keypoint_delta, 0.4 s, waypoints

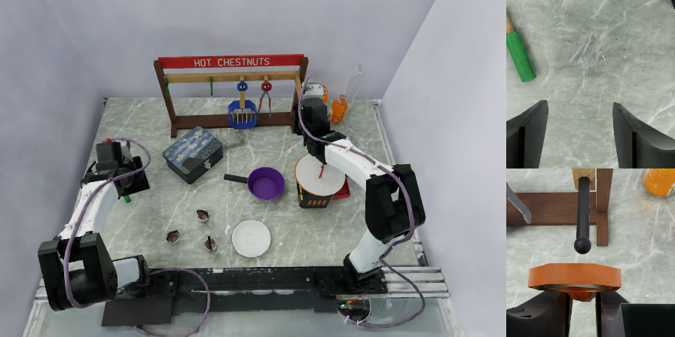R 179 767 659, -4 42 91, 100 -1 5, 13. L -337 856 450, -9 83 56, 95 -10 29, 50. Camera 953, 3 85 52, 100 -3 0

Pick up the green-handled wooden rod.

R500500500513500501486500499 L477506513454513488474503463
